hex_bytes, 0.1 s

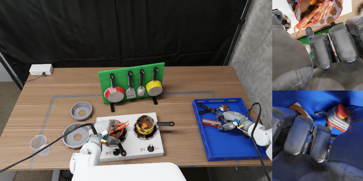R 463 996 618, -25 96 8, -24 2 -97, 28, tips -62 -144 232, -59 -182 233, -30 -144 134, -9 -147 130, 10 -154 122. L -96 859 472, 22 97 14, -37 -5 93, 49, tips -66 139 226, -65 199 226, -30 153 127, -9 155 123, 10 161 115. Camera 1013, 0 75 66, 100 0 0

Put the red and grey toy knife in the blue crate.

8008008008008008009DF80080080080080080080080080080080080080080080080080080080080080073F800800800800800800800800800800800800800800800
